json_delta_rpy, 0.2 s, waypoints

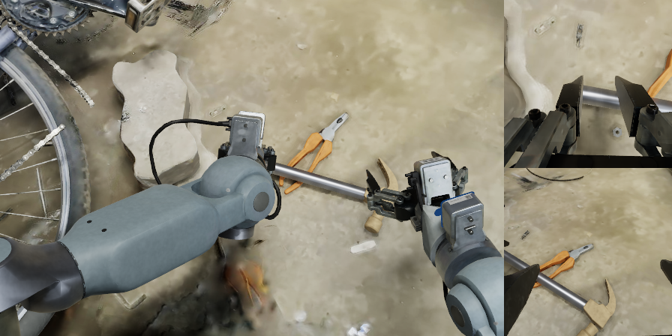R 428 -226 226, 81 9 -58, 14 -99 4, 101. L 537 -16 84, 54 -13 -83, -24 -97 -1, 28. Camera 100 38 1188, 34 -4 -94, -13 -99 0

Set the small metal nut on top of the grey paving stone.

{"left": {"position": {"x": -36.8, "y": -7.7, "z": -3.8}, "rotation": {"roll": 0.1, "pitch": 1.5, "yaw": 1.5}}}
